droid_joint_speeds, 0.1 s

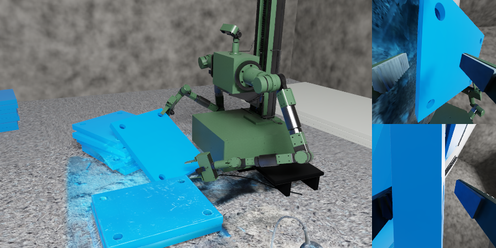R joints 81 -84 -74 -128 -120 -71 17, 386 -276 258, 71 61 -35, -7 56 83, 71. L joints 93 55 -40 -100 10 3 -120, 361 203 92, 62 -69 -38, 25 -28 92, 83. Camera 938 1742 965, -32 -88 -34, -94 34 0

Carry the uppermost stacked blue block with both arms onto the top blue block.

[0.03, -0.02, -0.03, 0.03, -0.03, 0.01, 0.00, 0.18, 0.00, 0.00, 0.00, 0.00, 0.00, 0.00, 0.00, 0.03]
